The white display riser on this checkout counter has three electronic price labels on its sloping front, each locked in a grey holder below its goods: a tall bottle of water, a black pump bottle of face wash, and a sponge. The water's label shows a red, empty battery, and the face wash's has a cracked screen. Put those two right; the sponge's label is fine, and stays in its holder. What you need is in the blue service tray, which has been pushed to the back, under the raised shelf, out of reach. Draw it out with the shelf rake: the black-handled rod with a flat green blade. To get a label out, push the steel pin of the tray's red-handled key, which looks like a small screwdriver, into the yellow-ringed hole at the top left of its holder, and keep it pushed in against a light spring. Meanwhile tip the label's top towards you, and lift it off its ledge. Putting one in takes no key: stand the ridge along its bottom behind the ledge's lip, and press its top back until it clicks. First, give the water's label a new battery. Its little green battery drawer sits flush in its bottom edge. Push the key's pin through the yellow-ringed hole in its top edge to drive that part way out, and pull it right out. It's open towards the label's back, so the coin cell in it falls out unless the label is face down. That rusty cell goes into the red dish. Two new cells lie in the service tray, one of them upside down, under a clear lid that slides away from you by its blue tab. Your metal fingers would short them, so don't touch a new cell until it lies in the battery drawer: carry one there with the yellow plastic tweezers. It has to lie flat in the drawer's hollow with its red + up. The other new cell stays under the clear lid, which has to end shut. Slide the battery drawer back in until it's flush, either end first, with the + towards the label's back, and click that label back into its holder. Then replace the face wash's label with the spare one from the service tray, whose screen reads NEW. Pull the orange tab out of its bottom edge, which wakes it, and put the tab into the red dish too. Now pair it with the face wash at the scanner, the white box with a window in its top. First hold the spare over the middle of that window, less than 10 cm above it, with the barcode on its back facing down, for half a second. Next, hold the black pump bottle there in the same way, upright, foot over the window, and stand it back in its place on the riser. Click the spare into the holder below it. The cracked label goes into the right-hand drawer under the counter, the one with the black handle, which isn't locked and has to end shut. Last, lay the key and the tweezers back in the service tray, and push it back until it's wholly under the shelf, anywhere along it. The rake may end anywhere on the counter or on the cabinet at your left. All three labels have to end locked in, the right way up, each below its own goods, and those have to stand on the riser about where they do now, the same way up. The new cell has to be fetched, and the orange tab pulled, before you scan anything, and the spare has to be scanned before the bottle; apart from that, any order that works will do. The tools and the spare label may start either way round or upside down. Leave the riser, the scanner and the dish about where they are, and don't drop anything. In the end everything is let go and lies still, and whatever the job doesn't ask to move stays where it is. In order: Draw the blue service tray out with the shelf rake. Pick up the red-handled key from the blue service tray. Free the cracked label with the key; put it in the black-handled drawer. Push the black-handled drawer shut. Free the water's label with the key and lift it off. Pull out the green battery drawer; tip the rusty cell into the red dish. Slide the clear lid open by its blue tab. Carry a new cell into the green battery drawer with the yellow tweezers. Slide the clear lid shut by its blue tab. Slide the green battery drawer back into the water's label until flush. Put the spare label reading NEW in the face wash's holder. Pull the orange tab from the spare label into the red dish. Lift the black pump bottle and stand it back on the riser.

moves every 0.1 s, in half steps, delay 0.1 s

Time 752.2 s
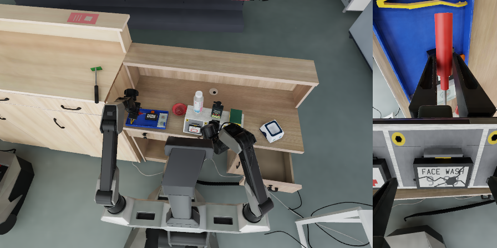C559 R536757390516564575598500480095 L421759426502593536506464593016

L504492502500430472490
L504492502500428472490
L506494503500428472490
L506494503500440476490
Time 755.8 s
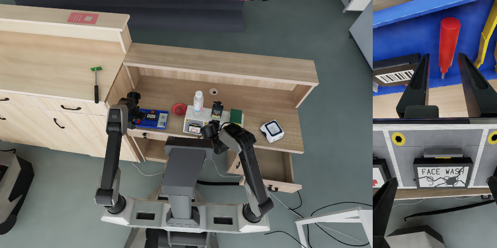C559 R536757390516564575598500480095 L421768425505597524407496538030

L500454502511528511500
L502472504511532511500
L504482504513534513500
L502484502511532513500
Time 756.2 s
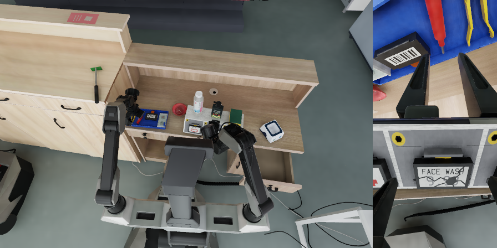C559 R536757390516564575598500480095 L421761426503595531419484557030

L504482502511530511500
L502482504511528511500
L502490500507540515500
L502496498504552520500
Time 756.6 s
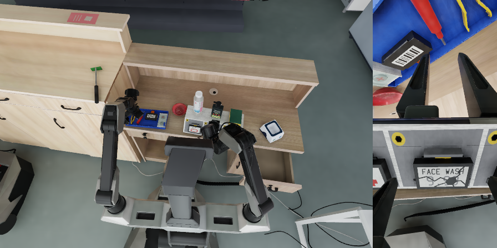C559 R536757390516564575598500480095 L421759427503593537438473573030

L502498498502574528500
L500498500503592536500
L498498500503596540500
L498498500503598540500
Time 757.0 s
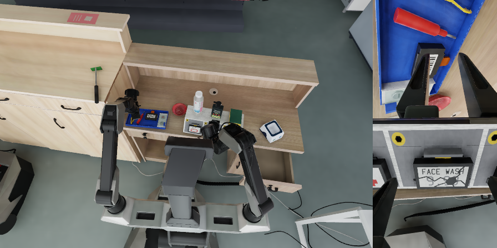C559 R536757390516564575598500480095 L422759427503593537501463593030

L498498502502556522500
L498498502500512504500
hold
hold
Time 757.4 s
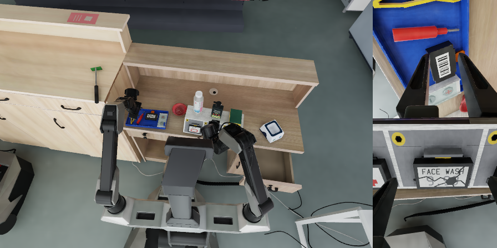C559 R536757390516564575598500480095 L422758427502593537527464589030

L498500500501542518500
L498500500503586534500
L498500502503598540500
L498500502503598540500
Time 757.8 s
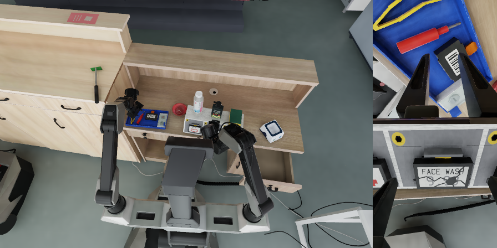C559 R536757390516564575598500480095 L422758427502593538573473563030

L498500500503598540500
L498500500503596538500
L498500500503578532500
L498500500502560524500
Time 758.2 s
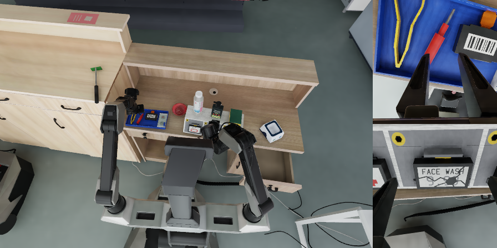C559 R536757390516564575598500480095 L422758427502592538600497500030

L498508502511536509500
L496514504520518496500
L492518495523514492500
L491514493525516492500
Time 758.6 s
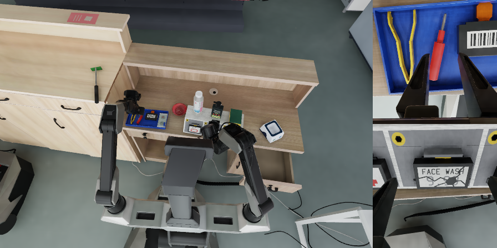C559 R536757390516564575598500480095 L422760428509587549598501480030

L493512493527518492500
L494514495527516492500
L491512493516508495500
L493514493510506497500
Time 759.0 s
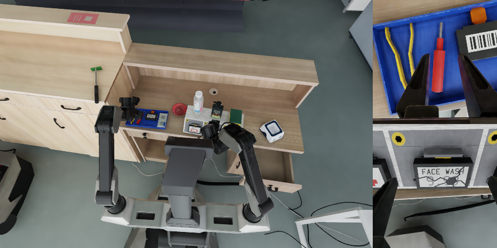C559 R536757390516564575598500480095 L422763428519577561595500470030

L498512498514508497500
L496518494514510495500
L493518491506506498500
L491512493
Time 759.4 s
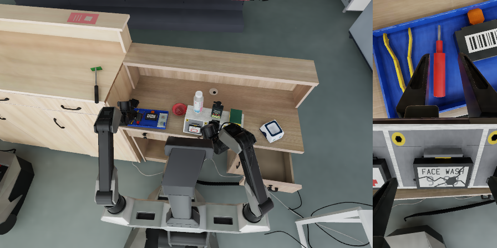C559 R536757390516564575598500480095 L422765428525571566594500465030

hold
hold
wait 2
R502522504 L498518504
R505544510 L501538508502502500500
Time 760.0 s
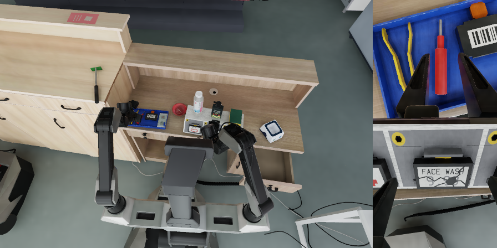C559 R536757391515564575598501480095 L422765428525570567594501465030

R509556513 L500546506
R511556515 L500540504
R512542519 L499528508
R510532521 L499524510
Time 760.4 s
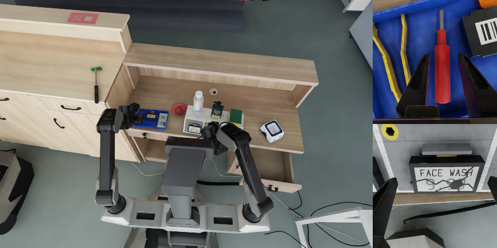C559 R537766394515564575598500480095 L422773428525571566593501464030

R509518515500502500460 L500516506502500500470
R507510507502502500460 L500508502500500500470
R504504502500500500460 L500504500498500500483
R500502502500500500460 L500504498498500500485
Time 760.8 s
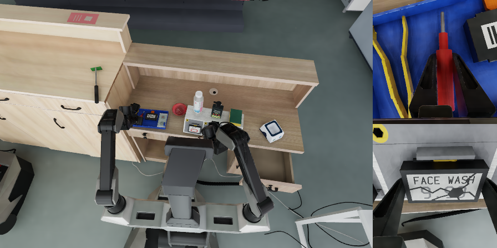C559 R538768395516564575598500479076 L422774430525570567593501464016

R500502502500500500460 L502504498500500500485
R500502502500500502460 L500504498500500500485
hold
hold
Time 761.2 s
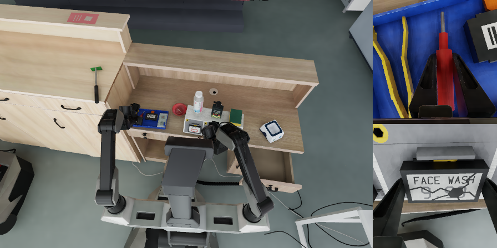C559 R538768395516564575598500479076 L422774430525570567593501464016

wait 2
L504474498498500498490
L506448496
L533442491493496491490
L558444493491490483490
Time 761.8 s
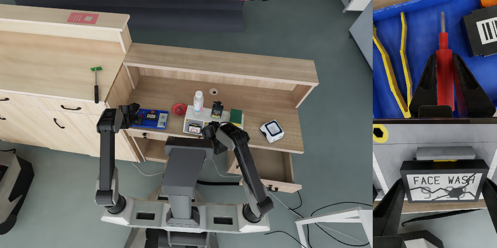C559 R538768395516564575598500479076 L422771428526572565594498465016

L565464489491494485490
L567472486491494485490
L567476484487492483490
L563476487489494485490
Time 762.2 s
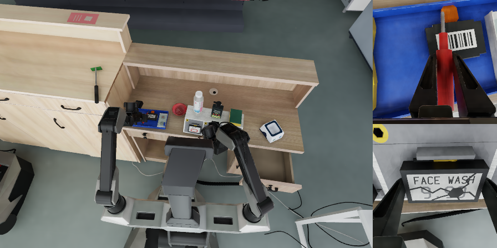C559 R538768395516564575598500479076 L435766424531575559595482474016

L567472484491494485490
L569470482489490483490
L567472480489494485490
L568474478489496485490
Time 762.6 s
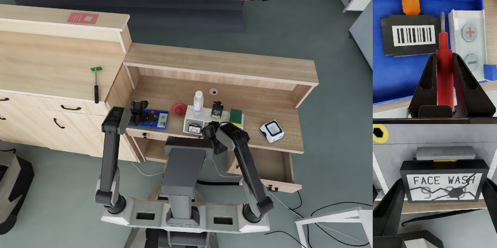C559 R538768395516564575598500479076 L447763420536577553593469482016

L568472476486492481490
L568468478489494483490
L570468478489496483490
L572468476486494481490
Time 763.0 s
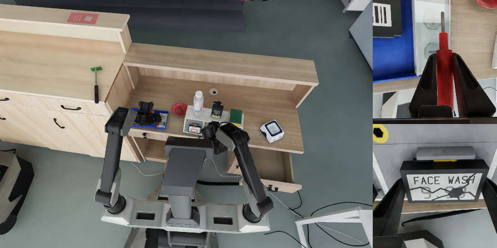C559 R538768395516564575598500479076 L459760414541578547590457493016

L566470477489494483490
L568468476489494483490
L572468474486494481490
L568468476489494483490
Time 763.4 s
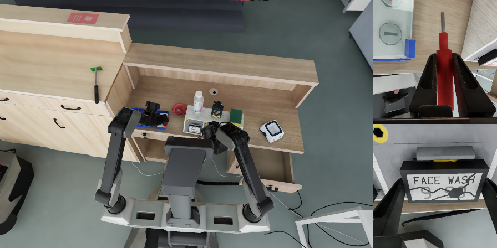C559 R538768395516564575598500479076 L469757409547578541585448503016

L570470476487494483490
L572472476484492481490
L568474478489494483490
L570474478489494485490
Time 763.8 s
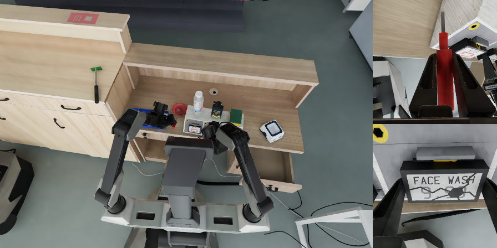C559 R538768395516564575598500479076 L483753403554577535577438516016

L574474478487492483490
L573474480489494483490
L573478480487494483490
L575480482486492481490
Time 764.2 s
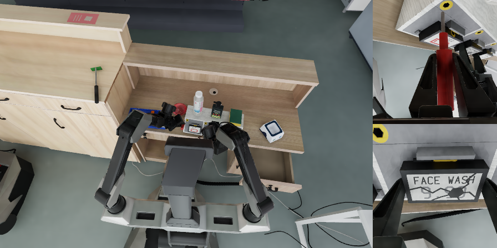C559 R538768395516564575598500479076 L495750399560574530568433529016

L573478482489494483490
L575478480489494483490
L577476480486492481490
L575478480488492481490
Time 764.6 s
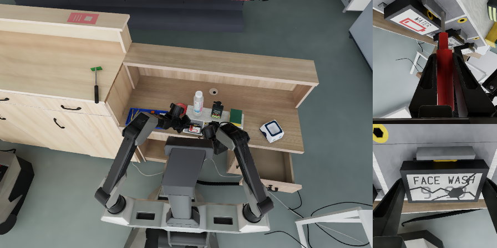C559 R538768395516564575598500479076 L509748396566570527558430541016

L569480482491494483490
L557482485491496487490
L549484488493496489490
L541486491493496491490
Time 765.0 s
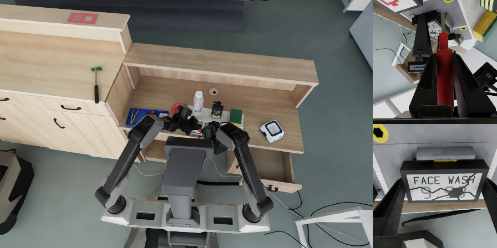C559 R538768395516564575598500479076 L519747392571566525550429550016

L530488494497498492490
L518494503
L511498511
L509500513500500498490
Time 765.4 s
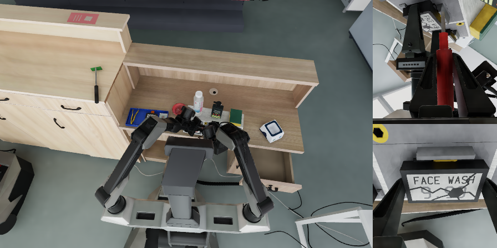C559 R538768395516564575598500479076 L523747392572565524547428551016

L507500513
L505498518
L505500518500498496490
L503498514
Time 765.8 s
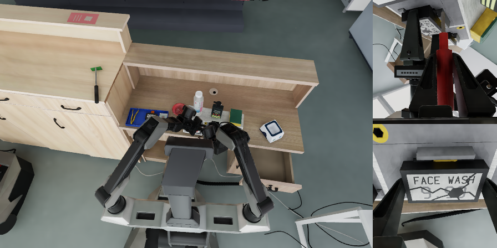C559 R538768395516564575598500479076 L524749394572565523547429552016

L503496510
L502490506
L502488506
L500488504
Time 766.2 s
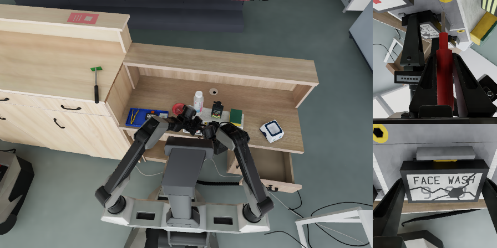C559 R538768395516564575598500479076 L524750394572565523547429553016

L500488504
L500490504
L500492504
L500494502
hold
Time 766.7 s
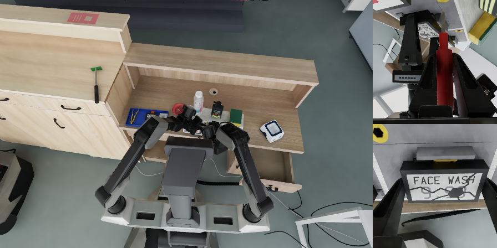C559 R538768395516564575598500479076 L524749395573564523546429552016

hold
hold
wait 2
L504506504502498500490
L506510505
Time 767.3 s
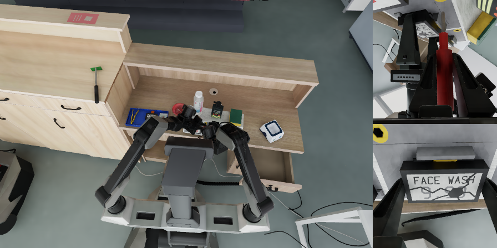C559 R538768395516564575598500479076 L524748395573564524545428552016

L506514503504498502490
L504518506
L502516506
L502512504
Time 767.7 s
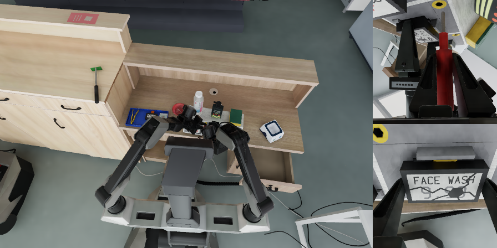C559 R538768395516564575598500479076 L525750397573563526545427552016

L500506502
hold
hold
L500504502
L500506504
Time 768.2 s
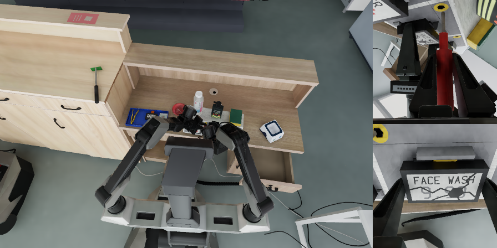C559 R538768395516564575598500479076 L525751397573563526545427551016

L500508506
L501510508
L501510510
L501510510
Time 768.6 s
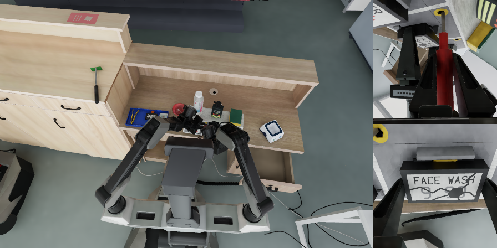C559 R538768395516564575598500479076 L525752398572564526546427552016

L501508510
L501508512
L503510512
L501508512
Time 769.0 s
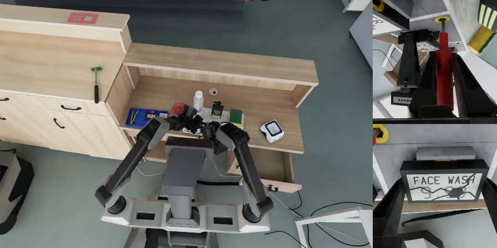C559 R538768395516564575598500479076 L526753400572564526546427552016

L501506508
L498502504
hold
hold
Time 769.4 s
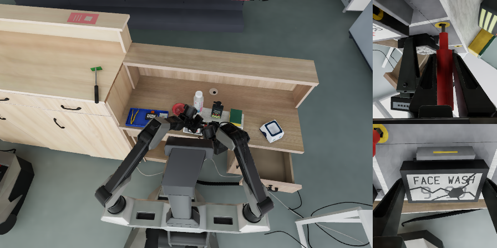C559 R538768395516564575598500479076 L526754400573564526546427551016

hold
R500502498510500497490
R500500494520500494490
R497500492526500494490
R497498492528500494490
R497496492526500494490
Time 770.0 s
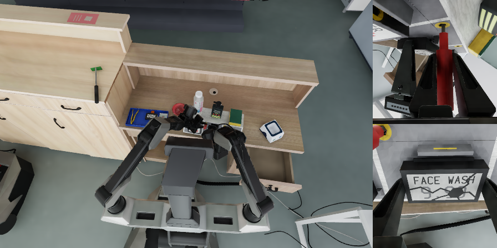C559 R537767395518551584598499480076 L526754400573564526546427551015

R497494492522500496490
R497490490512502499490 L500494494500500498490
R499482488 L501488488
R510472473490500503490 L499486484
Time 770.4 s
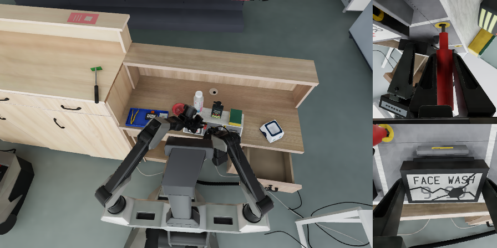C559 R538766394520542588598499479076 L525754400573563526545427551015

R525462460480500506490 L501484482
R547474458478502504490 L501486484
R562478471484504505490 L503486484
R576496472482506503490 L503486486
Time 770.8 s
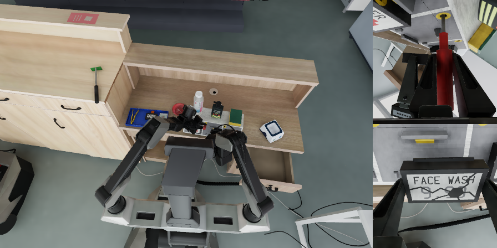C559 R542764386517554582598499480076 L525752398573563526545427551015

R556498479488506501490 L503488488
R555498479488506501490 L503488484
R560504473484504501490 L502490478
R576506468480506500490 L504486474
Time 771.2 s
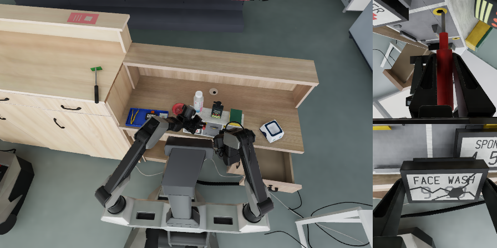C559 R554767381517565574598499479076 L524750397573563527544427551015

R555500479488506499490 L508488477
R555498481490506501490 L506488475
R560504475486502503490 L504486474
R578510468482506501490 L504484470
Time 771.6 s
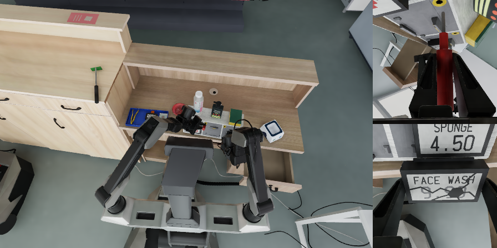C559 R563769377517572568598498478076 L523748395573563527544427551016

R558504479488506499490 L506486475
R555504479488506501490 L493492485498500498490
R560508475486504503490 L475498494496498496490
R578512468482506501490 L464500497496498496490
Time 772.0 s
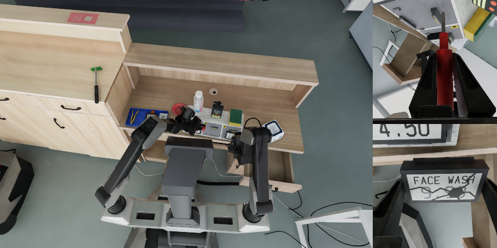C559 R574772371516580558597497478076 L521746393574562527543426552016

R556506479488506501490 L472500500
R557506481490506501490 L474498498498498498490
R560512477488502503490 L474498496498498496490
R576518472484506503490 L466498499496498496490
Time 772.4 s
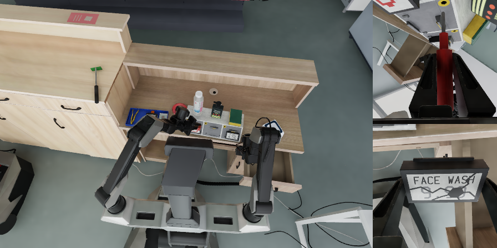C559 R583775367514585551597497478076 L516746394574561529541425553016

R555512481490506501490 L476500498
R555514481492506503490 L476498498498498496490
R558522475488502505490 L472498496
R575528466484506503490 L464500499496498496490
